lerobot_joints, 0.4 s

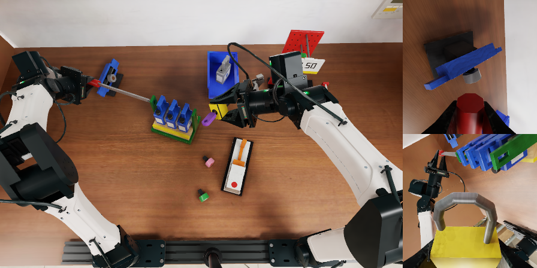R joints 15 96 76 -32 -57 72, 349 -4 237, 10 90 -43, -53 -32 -78, 44. L joints 26 123 96 -29 31 -52, 514 405 119, 66 -26 -71, 66 -25 71, 21. Camera 56 36 790, 37 1 -93, -1 -100 -1
{"right_j1.pos": 14.9, "right_j2.pos": 96.2, "right_j3.pos": 75.6, "right_j4.pos": -32.1, "right_j5.pos": -57.1, "right_j6.pos": 71.9, "right_grip.pos": 47, "left_j1.pos": 26.4, "left_j2.pos": 123.3, "left_j3.pos": 96.1, "left_j4.pos": -29.3, "left_j5.pos": 31.0, "left_j6.pos": -52.4, "left_grip.pos": 23}

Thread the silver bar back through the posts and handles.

{"right_j1.pos": 14.9, "right_j2.pos": 96.2, "right_j3.pos": 75.6, "right_j4.pos": -32.1, "right_j5.pos": -57.1, "right_j6.pos": 71.9, "right_grip.pos": 33, "left_j1.pos": 26.3, "left_j2.pos": 123.1, "left_j3.pos": 95.7, "left_j4.pos": -29.2, "left_j5.pos": 31.1, "left_j6.pos": -52.2, "left_grip.pos": 8}
